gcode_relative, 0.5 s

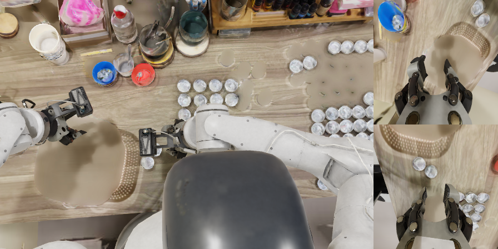R 293 83 64, -2 44 -90, 100 4 0, 42. L 338 324 102, 19 -41 -89, -91 -42 0, 42. Camera 139 39 1342, 16 0 -99, -1 -100 0

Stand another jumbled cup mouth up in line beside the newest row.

T1 G91 G1 X-6.9 Y13.4 Z-6.1 A0.0 B0.4 C7.6 S43.4
T2 G91 G1 X0.0 Y0.0 Z0.0 A0.0 B0.0 C0.0 S42.2
